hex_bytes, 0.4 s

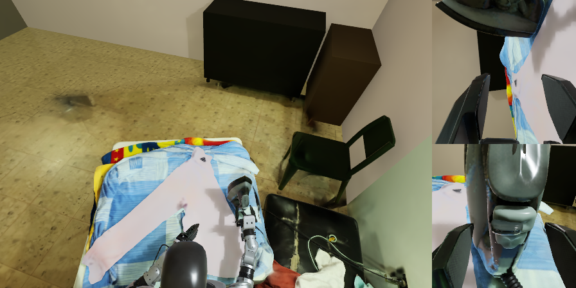R 161 996 417, -10 2 99, 99 -1 10, 59. L -56 959 307, 61 24 75, -15 97 -19, 46. Camera 1107, 2 78 63, 100 -3 0

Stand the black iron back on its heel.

8488086B38008008004358008008008008008006F4
